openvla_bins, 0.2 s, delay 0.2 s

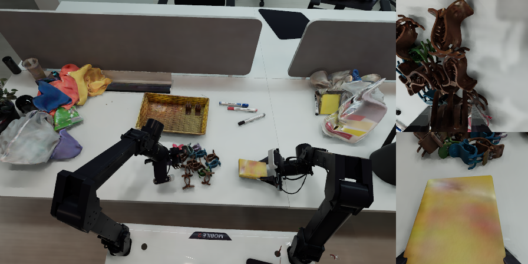R 236 150 927, -89 15 43, 13 -82 56, 61. L -83 118 895, 50 42 76, -87 26 43, 26. Camera 896, 1 -56 -83

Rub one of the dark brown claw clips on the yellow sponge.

128 128 128 127 129 129 61 128 129 129 128 128 129 60
